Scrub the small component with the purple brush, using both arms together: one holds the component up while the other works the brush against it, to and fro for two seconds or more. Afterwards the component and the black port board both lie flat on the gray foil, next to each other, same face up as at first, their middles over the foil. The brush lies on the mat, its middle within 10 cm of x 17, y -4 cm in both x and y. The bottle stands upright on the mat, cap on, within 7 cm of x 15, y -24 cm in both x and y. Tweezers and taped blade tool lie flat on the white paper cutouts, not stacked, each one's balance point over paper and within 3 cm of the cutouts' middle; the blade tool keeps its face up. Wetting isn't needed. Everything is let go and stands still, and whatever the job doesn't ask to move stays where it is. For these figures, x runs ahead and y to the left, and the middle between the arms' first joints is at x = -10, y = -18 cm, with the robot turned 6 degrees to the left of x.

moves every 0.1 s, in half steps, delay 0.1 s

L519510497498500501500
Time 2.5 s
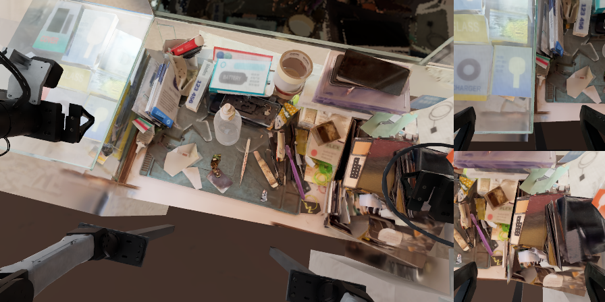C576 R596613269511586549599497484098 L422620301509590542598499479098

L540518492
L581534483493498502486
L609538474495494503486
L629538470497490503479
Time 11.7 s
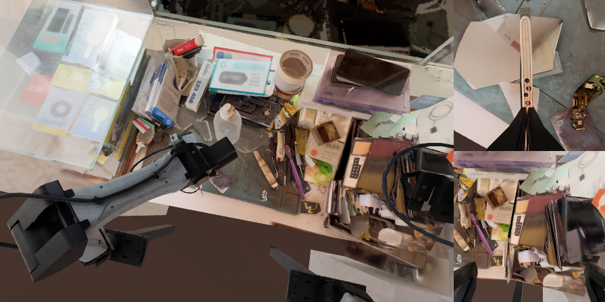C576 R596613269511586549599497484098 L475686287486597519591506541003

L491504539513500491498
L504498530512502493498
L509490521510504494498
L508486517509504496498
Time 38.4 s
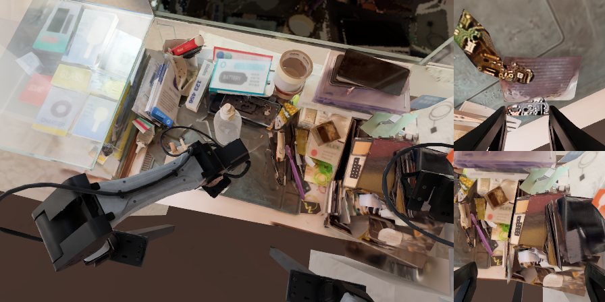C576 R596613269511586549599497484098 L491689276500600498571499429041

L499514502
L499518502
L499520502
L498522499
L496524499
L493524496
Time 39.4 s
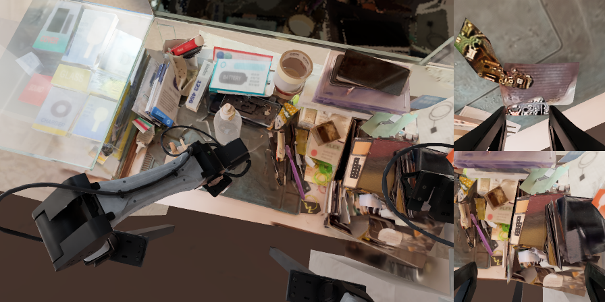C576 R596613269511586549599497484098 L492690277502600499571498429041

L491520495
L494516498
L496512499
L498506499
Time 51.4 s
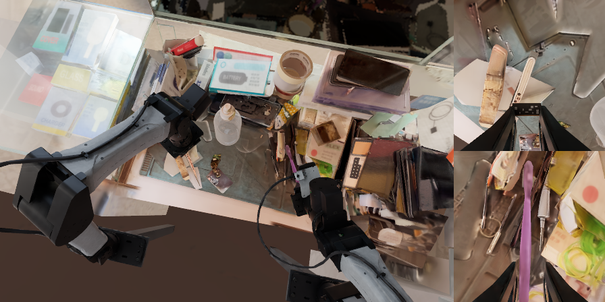C576 R557685276497582557593481531026 L472682301501600499572500570024

R498530516505504504500
R497514520509504505500
R496498522511504505500
R497496518509504505500
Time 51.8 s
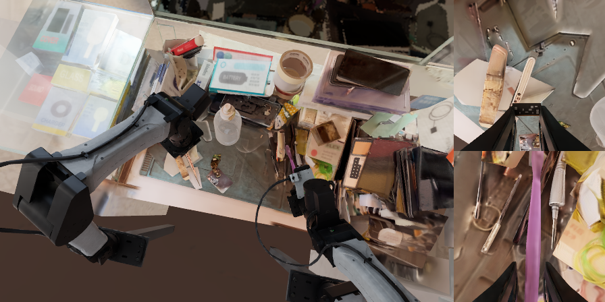C576 R557690276498582557593481532026 L472682301501600499572500570024

R499498512507504504500
R500500508505504504500
R500500506
R501500504
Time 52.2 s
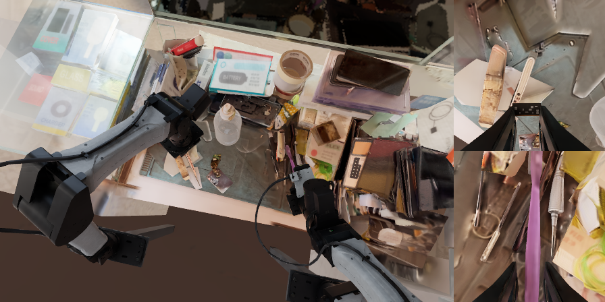C576 R557690277497581559593481531026 L472682301501600499572500570024

hold
hold
hold
R502500501500504500480
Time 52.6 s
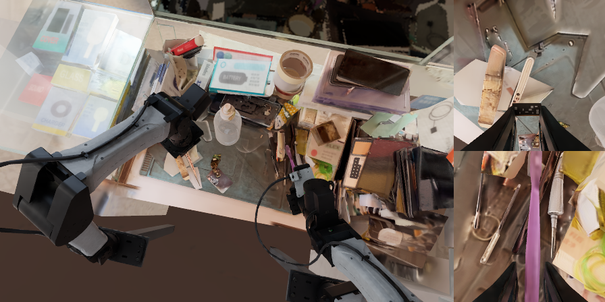C576 R557690277497581559593481530026 L473682301501600499572500570024

R502500501500502500480
R502500501500502500492
hold
hold
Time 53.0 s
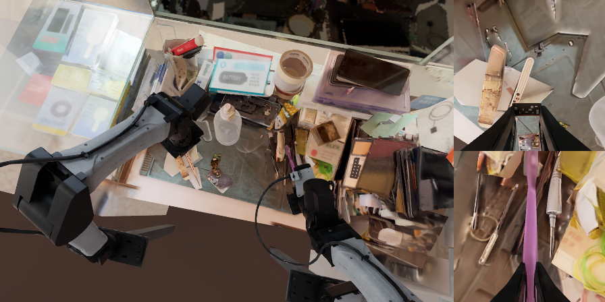C576 R557690277498581559594481529010 L473682301501600499572500570024

hold
R500498500
R500496500
R500482500
R498468499
R498446499
R496424505
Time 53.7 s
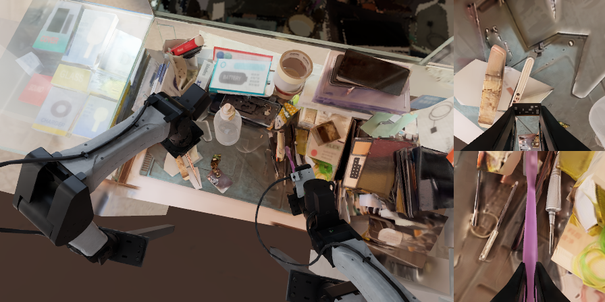C576 R557689276498581558594482529010 L473682301501600499572500570024

R489410503502496501490
R483408495500492500490
R459422482496486501491
R439436475494480500491
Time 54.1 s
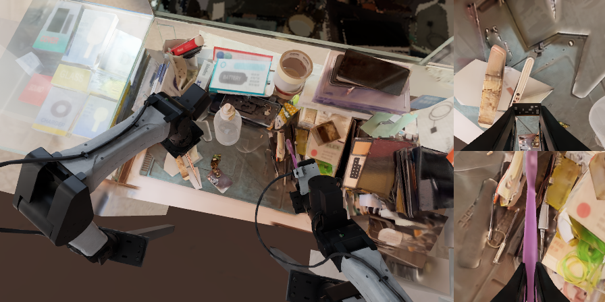C576 R554674278495579561593482532010 L473682301501600499572500570024

R402458471492472500491
R382472469494470500491
R364482474495468503491
R358488481497470503491
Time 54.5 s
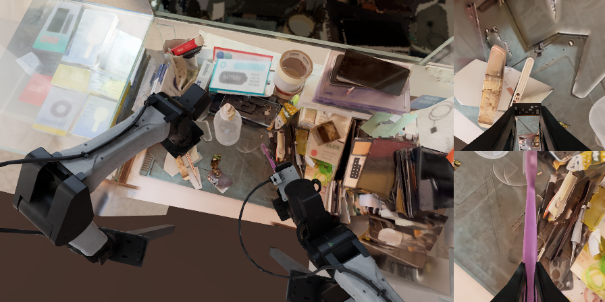C576 R534670273483581556585483550010 L473682301501600499572500570024

R355488491499470504491
R352484496500472506491
R367486508502474507491
R383488517504478509491
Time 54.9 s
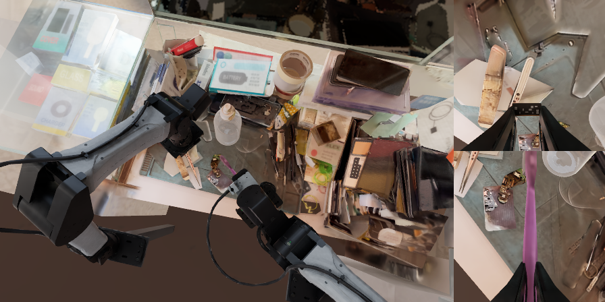C576 R511672270474584548573485566010 L473682301501600499572500570024

R415494528504486507491
R433498533504490507491
R455492527504492507491
R468486518504492507491
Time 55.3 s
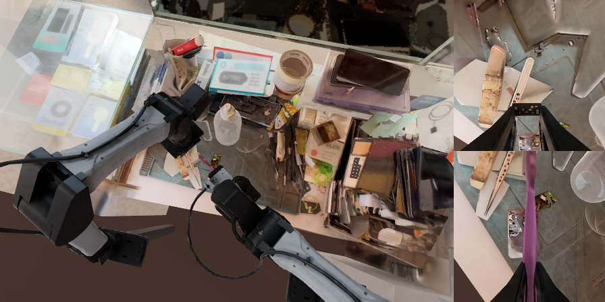C576 R502675273472584547571485569010 L473682301501600499572500570024

R476480510504494507491
R481478509504494507491
R481480509504494507491
R481480509504494507491
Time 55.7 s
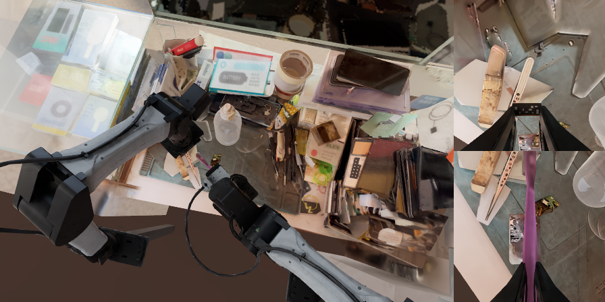C576 R501675274471583547570485569010 L473682301501600499572500570024

R485482508505496505491
R490488506
R498494501
hold
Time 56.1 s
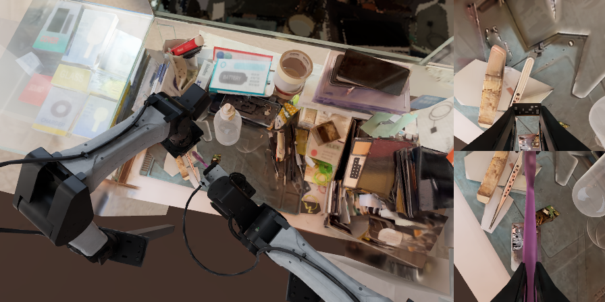C576 R499673275468581548570486570010 L473682301501600499572500570024

hold
hold
R490500512
R479500523
R464504538
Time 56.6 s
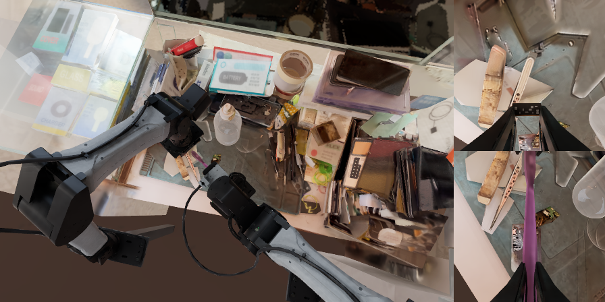C576 R498672275467581549569486571010 L473682301501600499572500570024

R461514543
R466520538
R472522534
R483518524
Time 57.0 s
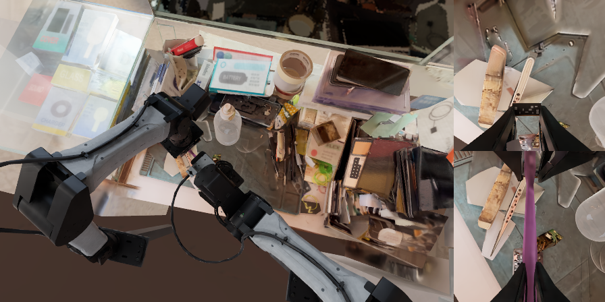C576 R490673282467581549569486571010 L472682301501600499572500570024

R489516518
R497514510
R503512505
R505512504
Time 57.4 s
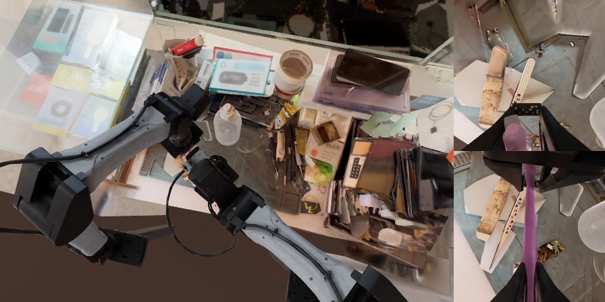C576 R488673284467580549569485571010 L472682301500600499572500570024

R506512502
R506512502
R506512502
R506510502
R504508501
R504504501
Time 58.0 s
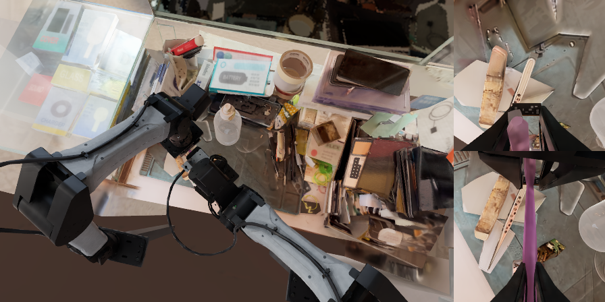C576 R489674284467581548569486571010 L472682301500600499572500570024

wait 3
R504516501
R508530500498502499491
R506536502497502497491
R504538501495500496491
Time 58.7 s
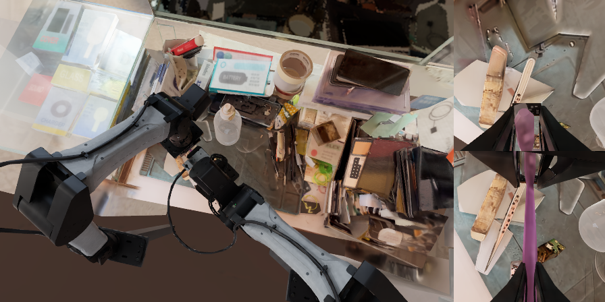C576 R489677285468582548570486570010 L472682301501600499572500570024

R502522499
R505506497498500499491
R514504485
R523506475
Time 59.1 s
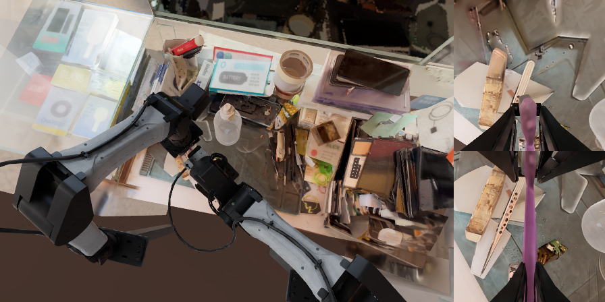C576 R489678286468582548570486570010 L472682301500600500571500570024

R532506467
R540506459
R535514464495500495491
R524520473493500494491
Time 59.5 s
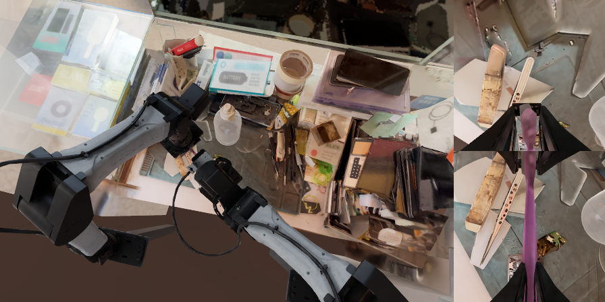C576 R492679283468581548570486570010 L473682301502600499571500570024

R507518490495500495491 L497500503
R498518499495500495491 L497500503
R490518507495500495491 L497500503
R484518514495500495491
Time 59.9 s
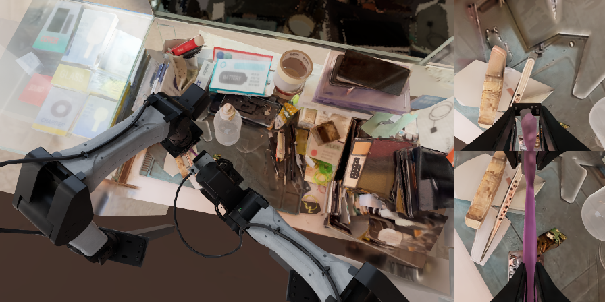C576 R491679284468581548570486570010 L472682302500600500571500570024

R490508507
R498498499499500498491 L505500497
R514498485 L503500497
R523500475
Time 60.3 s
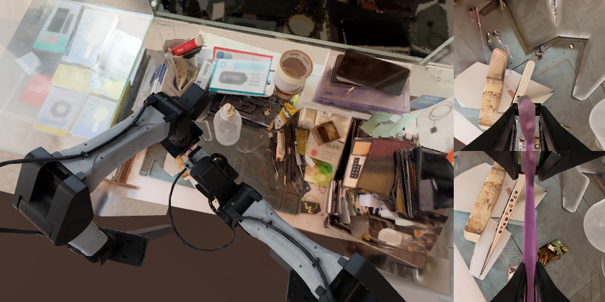C576 R489679286468582548570486570010 L472682301500600500571500570024

R532502465
R539500459
R530508467495500496491
R519514476495500496491
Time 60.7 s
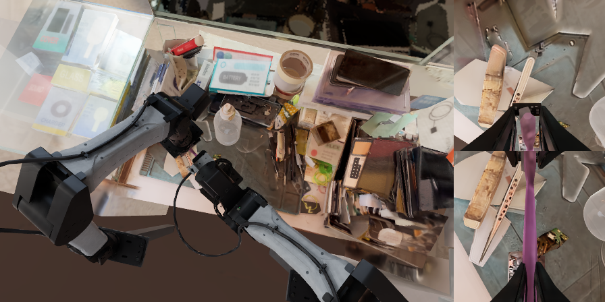C576 R492680282468582547570486571010 L473682301501600499571500570024

R504514493
R496512501
R487512511
R481514517
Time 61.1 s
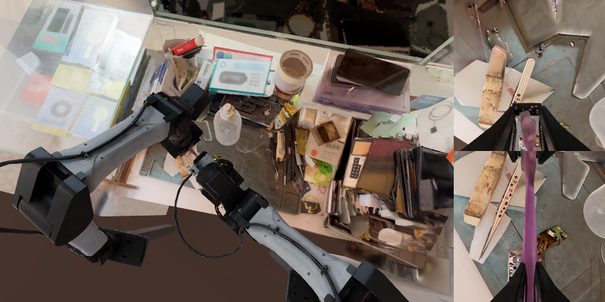C576 R491680283468582547569486571010 L472682301500600500571500570024

R487504511499500498491
R498496501
R514496487
R521496477
